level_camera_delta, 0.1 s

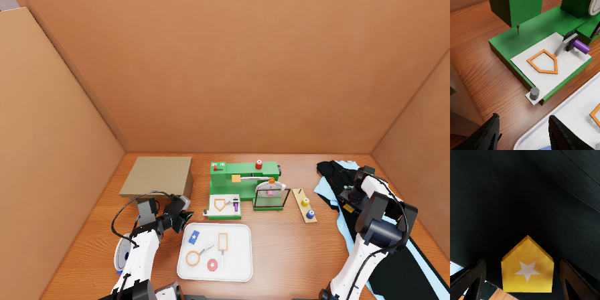R 575 822 416, 21 98 8, 56 -5 -83, 61. L -181 713 348, 53 57 63, 77 0 -64, 42. Camera 863, -2 71 70, 100 3 0

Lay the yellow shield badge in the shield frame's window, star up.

R501496500501501499468 L500500500500500500500
